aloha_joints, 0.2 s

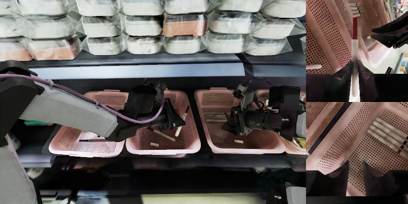R joints -12 68 27 -3 -40 -27, 290 -273 78, 67 51 -54, 57 -82 -8, 26. L joints -51 102 49 32 6 -46, 274 -95 117, 51 -79 -35, -41 -58 70, 11. Camera -94 5 532, 76 0 -65, -1 -100 -1
[-0.889, 1.775, 0.860, 0.560, 0.099, -0.809, 0.12, -0.210, 1.192, 0.466, -0.056, -0.698, -0.476, 0.29]

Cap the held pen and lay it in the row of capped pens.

[-0.889, 1.775, 0.860, 0.560, 0.099, -0.809, 0.00, -0.238, 1.293, 0.552, -0.144, -0.755, -0.833, 0.30]
